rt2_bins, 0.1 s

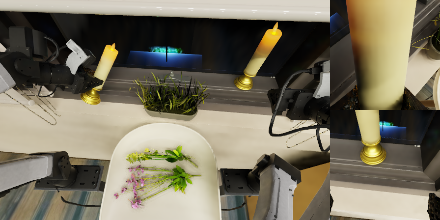R 190 -349 240, 84 1 -54, 1 -100 -1, 94. L 294 229 183, 52 -54 -66, -77 -64 -8, 40. Camera -79 -23 573, 54 2 -84, 2 -100 -1

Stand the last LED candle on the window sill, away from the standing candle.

0 128 128 128 128 128 128 0 129 125 134 114 123 131 255
